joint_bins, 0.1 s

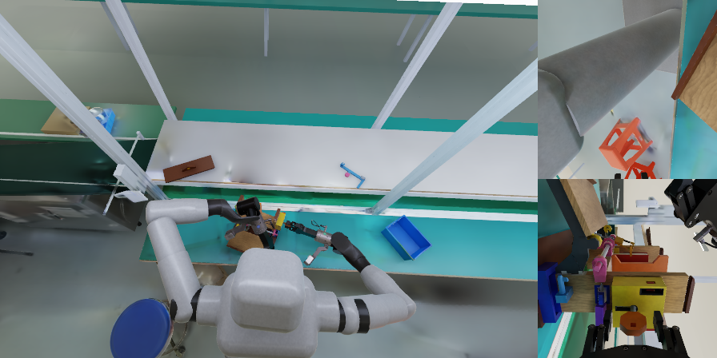R joints 9 55 -46 -89 -65 -38 -39, 353 -85 142, 29 96 1, -1 -1 100, 50. L joints -94 31 110 -106 98 -49 47, 200 -16 189, -58 -42 -70, 79 -8 -61, 24. Camera 12 8 1196, 49 1 -87, 6 -100 2

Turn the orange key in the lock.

127 128 128 127 128 130 128 39 128 128 128 128 128 128 128 92
